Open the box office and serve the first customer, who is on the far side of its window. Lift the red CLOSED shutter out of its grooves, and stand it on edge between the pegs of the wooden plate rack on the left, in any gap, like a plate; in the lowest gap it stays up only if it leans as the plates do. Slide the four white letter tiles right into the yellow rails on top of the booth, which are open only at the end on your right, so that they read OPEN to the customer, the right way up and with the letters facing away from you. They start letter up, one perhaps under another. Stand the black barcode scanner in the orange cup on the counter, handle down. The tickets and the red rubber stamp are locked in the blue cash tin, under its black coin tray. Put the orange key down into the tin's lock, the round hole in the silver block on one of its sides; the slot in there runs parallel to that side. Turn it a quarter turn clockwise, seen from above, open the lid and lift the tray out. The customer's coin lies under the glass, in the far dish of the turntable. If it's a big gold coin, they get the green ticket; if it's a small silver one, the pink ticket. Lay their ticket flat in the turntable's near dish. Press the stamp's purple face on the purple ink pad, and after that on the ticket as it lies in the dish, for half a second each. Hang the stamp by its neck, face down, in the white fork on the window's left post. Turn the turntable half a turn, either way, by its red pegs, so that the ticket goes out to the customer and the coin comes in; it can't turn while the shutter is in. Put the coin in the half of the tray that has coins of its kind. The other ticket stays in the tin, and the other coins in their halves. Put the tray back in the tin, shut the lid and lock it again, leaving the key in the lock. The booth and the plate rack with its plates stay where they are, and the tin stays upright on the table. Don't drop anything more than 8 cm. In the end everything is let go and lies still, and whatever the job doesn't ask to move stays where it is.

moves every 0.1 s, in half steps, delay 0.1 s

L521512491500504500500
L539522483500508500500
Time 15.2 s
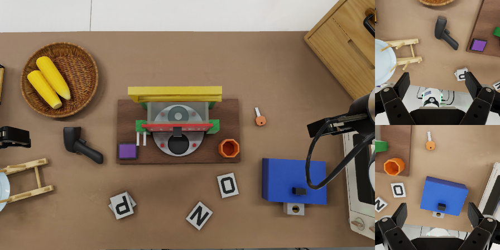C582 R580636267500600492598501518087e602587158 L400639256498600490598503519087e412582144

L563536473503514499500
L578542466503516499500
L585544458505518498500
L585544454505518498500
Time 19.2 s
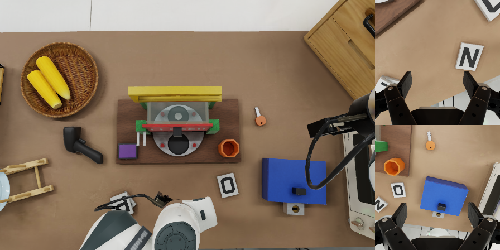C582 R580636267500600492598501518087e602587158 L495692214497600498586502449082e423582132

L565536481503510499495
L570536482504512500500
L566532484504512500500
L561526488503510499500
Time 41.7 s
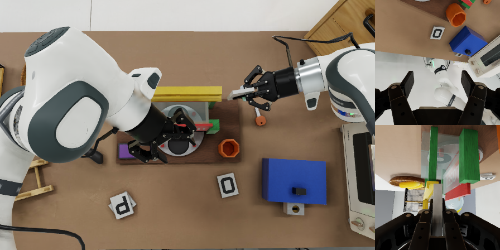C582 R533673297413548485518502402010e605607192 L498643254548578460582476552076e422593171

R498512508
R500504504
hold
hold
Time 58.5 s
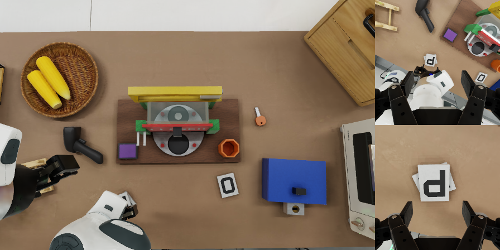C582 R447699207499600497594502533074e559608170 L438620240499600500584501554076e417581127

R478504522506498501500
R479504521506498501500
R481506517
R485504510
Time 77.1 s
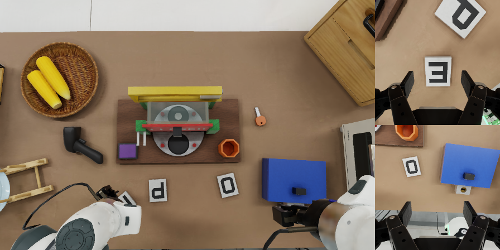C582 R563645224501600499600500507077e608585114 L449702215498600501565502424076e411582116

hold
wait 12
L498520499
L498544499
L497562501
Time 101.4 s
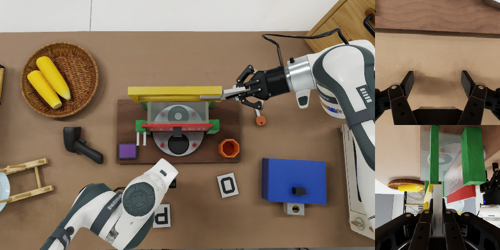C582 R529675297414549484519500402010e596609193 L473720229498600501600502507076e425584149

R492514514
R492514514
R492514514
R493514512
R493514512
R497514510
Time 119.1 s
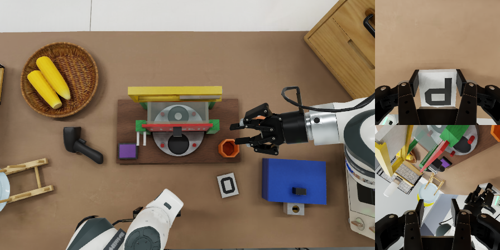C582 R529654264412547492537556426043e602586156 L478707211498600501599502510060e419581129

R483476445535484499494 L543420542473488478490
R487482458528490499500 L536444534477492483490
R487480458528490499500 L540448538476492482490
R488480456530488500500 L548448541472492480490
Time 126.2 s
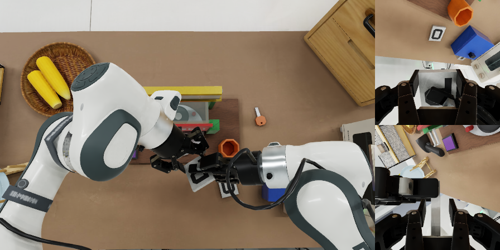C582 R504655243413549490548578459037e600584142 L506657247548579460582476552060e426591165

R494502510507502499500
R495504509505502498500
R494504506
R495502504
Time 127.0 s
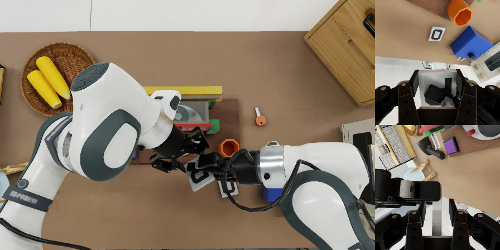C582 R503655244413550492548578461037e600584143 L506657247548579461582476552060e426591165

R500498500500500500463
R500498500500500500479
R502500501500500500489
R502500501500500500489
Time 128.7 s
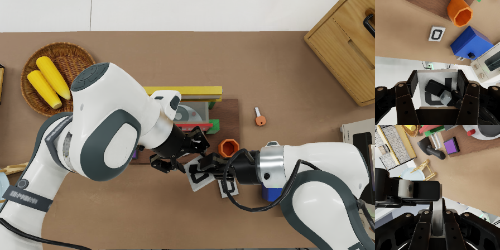C582 R503655244413549492548578461010e600584143 L506657247548579461582476552077e426591165

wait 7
L488482509
L477464517
R514506519489504499490 L464442528502502501500
R529514539480510498490 L453424536
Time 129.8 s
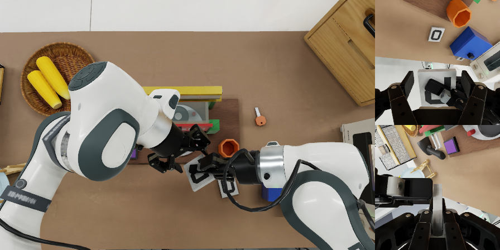C582 R503655244413550492548578461010e600584144 L505655249548579462582475552076e426591165

R544522561468514496490 L470454522505506507500
R555528574460518494490 L492490510508508514500
R551524565462514495490 L511516497507510516500
R548522561462512495490 L532542483509510517500
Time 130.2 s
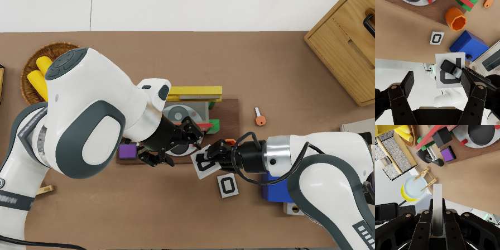C582 R508658252413549494545573449010e599585148 L501650252545582465583475549076e425591165

R546522557460510494490 L544560483513508518500
R547520556460512494490 L547574481514506519500
R550520558460512494490 L550582475514506519500
R550522558457512495490 L547582473516506520500
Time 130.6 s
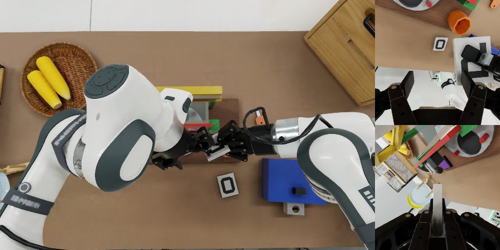C582 R515663261414550492542563435010e599587157 L507658250536588470588479543076e428591164

R548510570459516496490 L548588458512508523500
R546498585458518497490 L551596441510510524500
R546488599460522498490 L555606425505510524500
R545478612462526499490 L558616408502512526500
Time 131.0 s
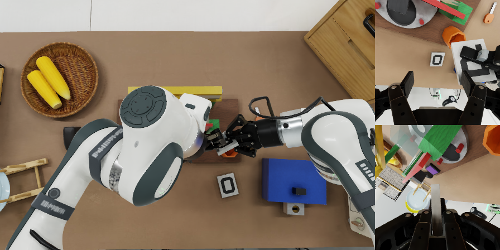C582 R523673263416552484543546423011e599590165 L514667254528595486590479539077e431591163

R531460609472526501490 L545602399490512522500
R516444603483524502490 L533586390481514517500
R517436614480528503486 L537596379480516519500
R509426608485528503486 L536588378479514518500
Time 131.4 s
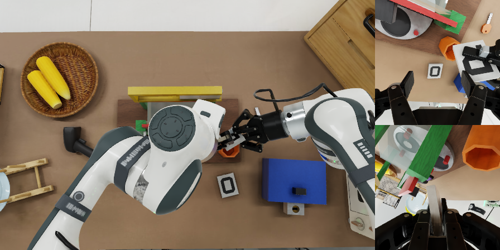C582 R528678267417553481542536417013e599593172 L516672256522597493591482537076e434592162

R502424595488524505486 L540580383481512514500
R515468563479516500489 L536568431494506515500
R528502552470514500489 L528562470506502517500
R541520557463516497489 L533572482513502518500
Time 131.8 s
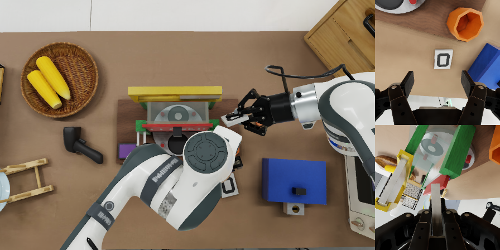C582 R529669280415551488532534412011e599595176 L523683240515598485595490529076e436592161

R550524562460514498490 L546582480514502519500
R552524563458514497490 L552588476516502520500
R538514544467508498490 L539566487511500513500
R528512541468508496490 L535560490511500513500
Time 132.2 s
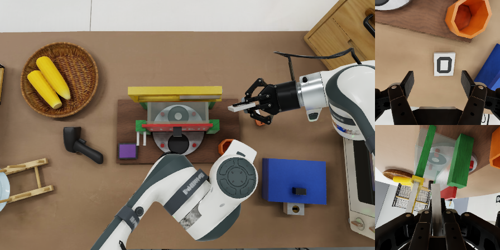C582 R536674290414549488523519405011e600601184 L530695235504600494597498524076e441594162

R521510537468508496490 L530552496509498512500
R517508535468508496490 L527550497509498512500
R518508533471506495490 L527546497509496509500
R516506520477504496490 L521534503506496506500
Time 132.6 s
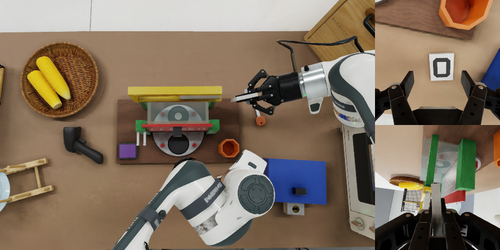C582 R537675295413548488519509402011e601605189 L533701233499600498598501521076e445596163

R506502510483500497490 L514522508504494505500
R496500500486498497490 L507512513503492504500
R490496494489498496490 L504506514501492503500
R486494492490498497490 L504506514501492503500
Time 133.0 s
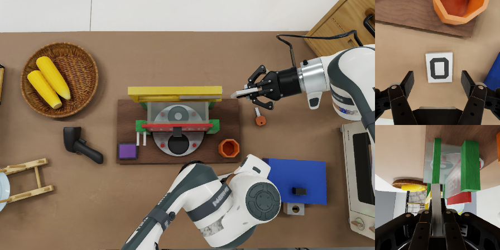C582 R537676299413548487518504402011e600608193 L534704232497600500598503520076e447597163

R483494490490498497490 L505506512501492503500
R483496490490500497490 L505504512499494502500
R483498493490500497490 L505504507
R490498494491500495490 L503502504
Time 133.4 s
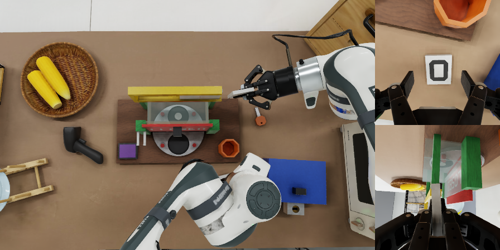C582 R534676298413548486518504402011e600609193 L534704233497600501597503523076e447598164

R493498496493500496490
R498500499493502496490 L497498496
R501500498493502496490 L496496495
R501500498493502496490 L496496495
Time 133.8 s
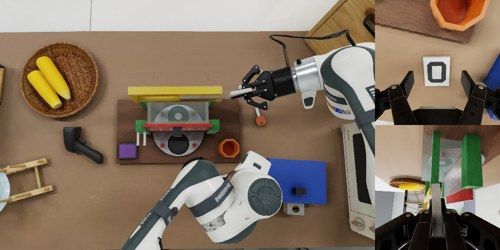C582 R533676298413547485519503402011e599609193 L535705234497600500597503523076e448599165

R501500498493502496490 L497498496
R501500498493500496490 L497498496
hold
R502502497
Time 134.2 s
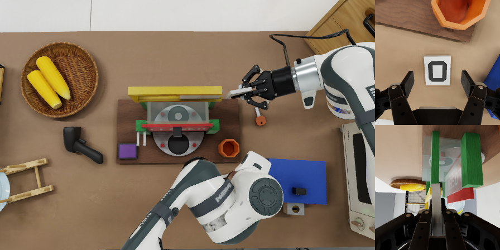C582 R533675298414548485517501402011e599609193 L535705233496600500597504523076e448599165

R503502495
R503502495
R503500495
R502500497
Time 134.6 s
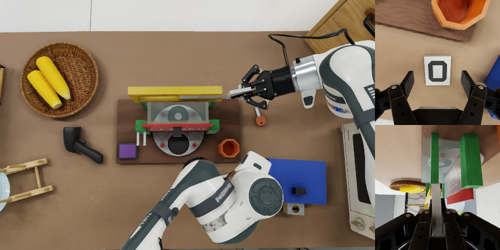C582 R533676298414549484518500402011e599609193 L535705233496600500597504523076e448599165

hold
hold
hold
hold
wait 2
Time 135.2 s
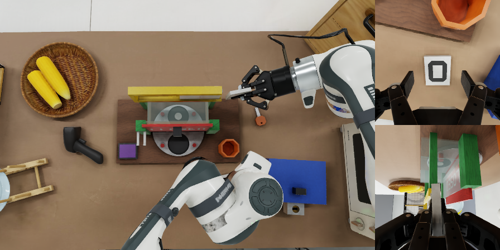C582 R533676297414549483519499402011e599609193 L535705233496600500597504523076e448599165

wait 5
R495498502 L498524499
R487496502501502503490 L496546500
R483496502 L496572503
R479496500 L502584508
R478496502 L507578513
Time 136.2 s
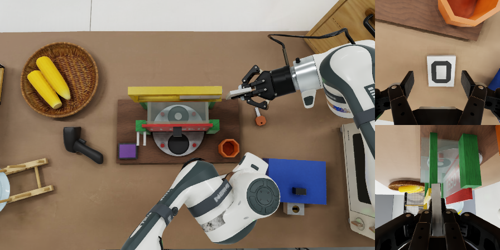C582 R533676297414549483519499402011e599609193 L533709232495600499597505523076e448599165

R477496504 L510572515505500496500
R479496504 L512560516505500496500
R479496504 L512552516506500497500
R481496505 L512538516506500497500
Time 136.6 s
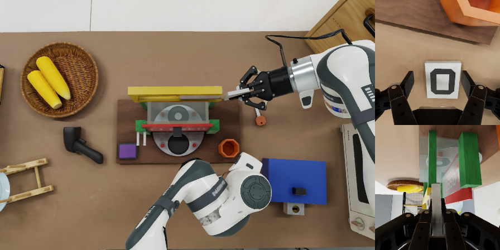C582 R531676297414549483520499402010e599609193 L533719232495600498597505524076e450602167

R484496507 L512526516506500497500
R486496508 L512518516506500497500
R486496513 L512514516506500497500
R487498516 L510514515506500497500
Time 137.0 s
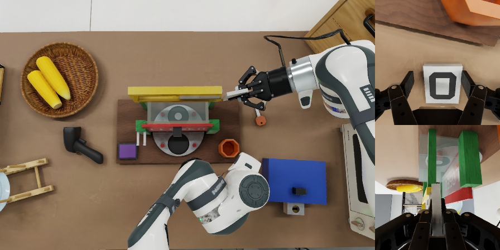C582 R530676297414548483520500402010e598609193 L533720232495600498597505523076e450602168

R490498517 L510514515506500497500
R494500519 L509514512
R493502521 L507510508
R493502521 L504506505
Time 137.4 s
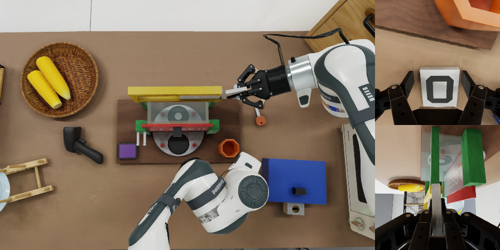C582 R529675298414548483519500402010e598610194 L534722233497600500597503523076e451603168

R491504516
R488504509
R487504507
R486506504
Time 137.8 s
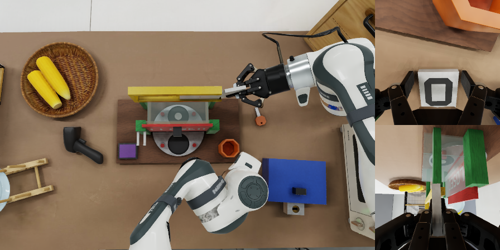C582 R529676299414548483519499402010e598611195 L534722234497600500597503524076e451603169

R488504505
R491504504
R493504505
R494504506
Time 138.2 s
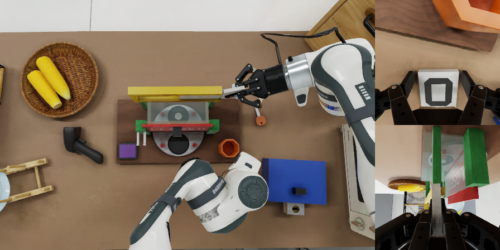C582 R528676298414548483519499402010e598611195 L534722234497600501597503524076e451603169

R494504506
R494504506
R494504506
R494504506
R494504506
R491504504
R485502503502506501490
R478502502502512501490
R475502500500518500490
R471500498501526498490
R471500498501532498490
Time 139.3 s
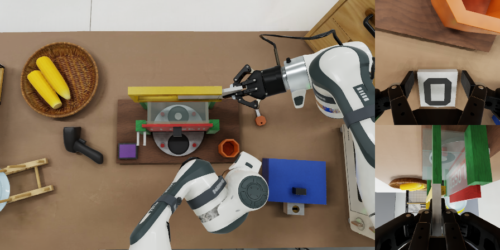C582 R525676298412546486515498401010e597609193 L534722234497600501597503524076e451603169

R467500498503528499490
R464498498503520499490
R466498499503514499490
R470498501502508501490
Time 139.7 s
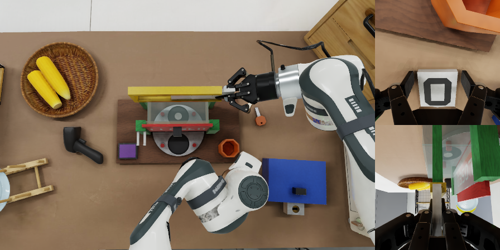C582 R520676298411546495505499400010e595605189 L534722234497600501597503524076e451603169

R477498501502506501490
R486498501
R487498502
R487498502
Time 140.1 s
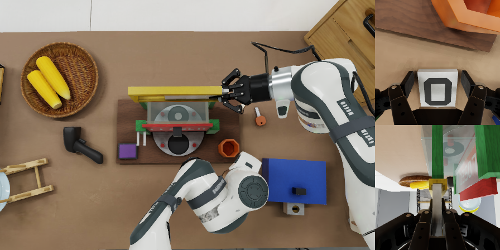C582 R516676297411545496504499400010e594605188 L534722234497600501597503524076e451603169

R483498502
R481498501502504501490
R485498503
R490498501
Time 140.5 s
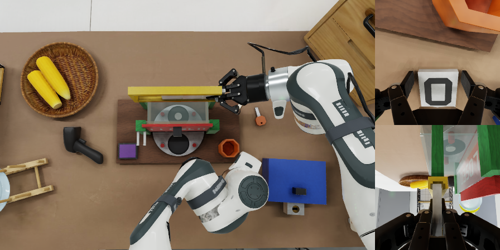C582 R514675297411545497503499400010e594605188 L534722234497600500597503524076e451603169

hold
hold
hold
hold
R502498501502502501539 L500500500500500500460
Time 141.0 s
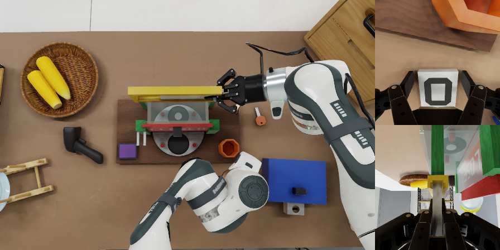C582 R513675297411545497503499400010e593605188 L534722234497600500597503524076e451603169

R502498501502500501539 L500500500500500500460
R502498501502500501539 L500500500500500500460
R502500497500498500528 L500500500500500500460
R500500496500498500516 L500500500500500500460
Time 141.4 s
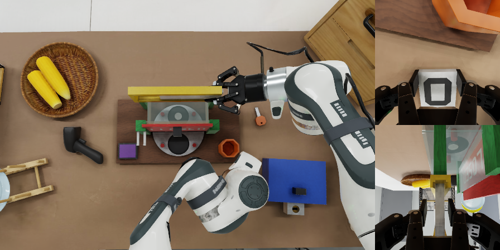C582 R513675298410545498502499400040e593605188 L534722234497600500597503524060e451603169

R500500496 L500500500500500500460
R500500496
R502500497
R502500497
R502500497
R502500497
R502500497
R502500497
R523500496 L500476500
R543502496 L500450500
R559502496 L494422503497498496490
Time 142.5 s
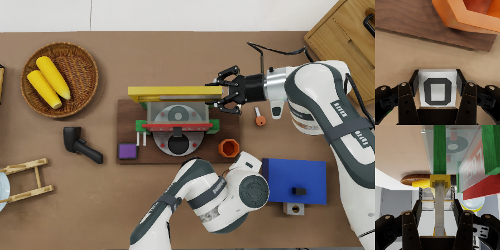C582 R514675298410544498502499400050e594605188 L534721234496600500597503524060e450602168

R570502498 L486402504495496493490
R565500495 L483402502491496491490
R568500492 L470404504484494484490
R569500490 L462410506478494478490
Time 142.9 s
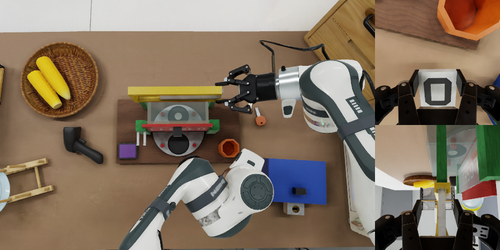C582 R523676299410544498502499400050e597605189 L532707236499600499596502527060e447599165

R575498489 L457414511475492475490
R559498489 L466436508479496479490
R562494484504496497500 L467436507480496478490
R564492479506494497500 L469432503479494477490
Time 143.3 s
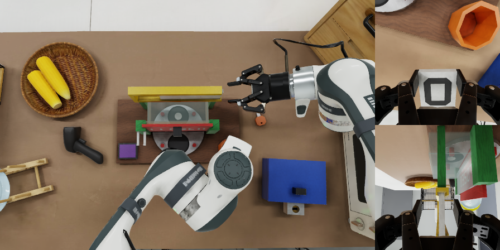C582 R532676300410544498502499400050e600604188 L526696239508599490595496531060e440595164

R572490474509494496500 L468422505476492473490
R561490477508496498500 L472434505481494476490
R539480462514492499500 L470430509481494476490
R516474450520488497500 L470426509480494475490
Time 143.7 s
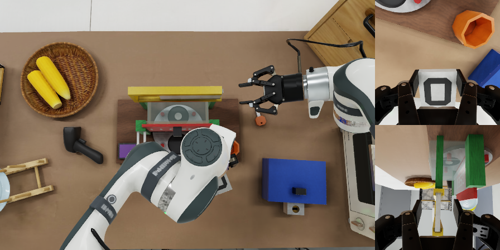C582 R540675298410544498504504400050e602602186 L520686241518597481592490537060e435592163

R502470439525484496500 L468418512477494471490
R499472444521486496500 L475434511483496477490
R494472442523486496495 L471430516483494477490
R488472439524486497495 L471428516482494474490
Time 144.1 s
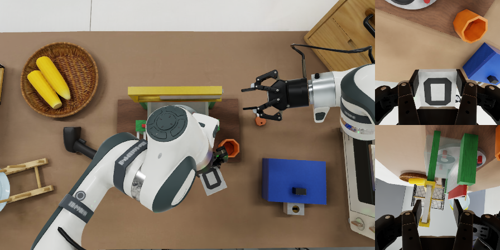C582 R540671293410544497510513401050e602599182 L515677242527593474590486541060e432591163

R484470434529484498495 L467418518479492472490
R487478445523488496500 L472432517484494475490
R485472441527486497500 L470430520482492474490
R483470436532484495500 L471426518481492473490
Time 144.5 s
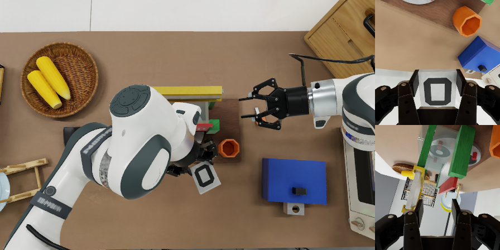C582 R537667286410544495518525405045e602595176 L510667245537587467586482547060e428590164

R486472439531486494500 L474430518482492474490
R482466430535484494500 L481450517490496481490
R480462425540482495500 L495472513496498486490
R484472438532486495500 L505488507499500490490
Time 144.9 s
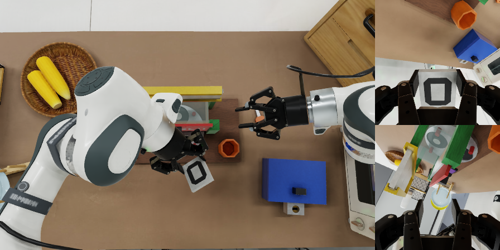C582 R533661276410544492527541413045e602591168 L505658247545581462583478552060e426590164

R484470434535486494495 L510494503499500490490
R482468430540484495495 L509494505498502492490
R486476442533488493495 L509496505498502492490
R485470437535486494500 L506498506499500493490
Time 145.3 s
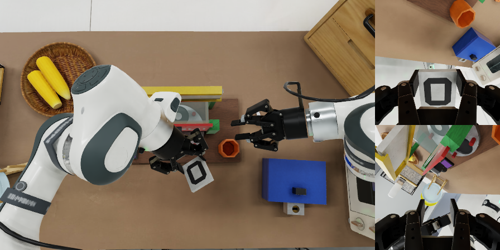C582 R530656268411545492534553422040e602588161 L506657246546580461583478552060e426590165

R482466430540484495500 L503500506
R487474445532488495500 L501502507
R485474444533488493500 L502502505
R487476445533488493500 L503502504
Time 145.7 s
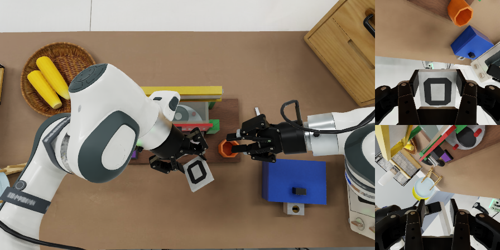C582 R526651258412546491541565436040e602585151 L506657247548578461582476552060e425591165

R488476448532488495500
R492484461525492496500
R495486468524494495494
R497490473521494496494
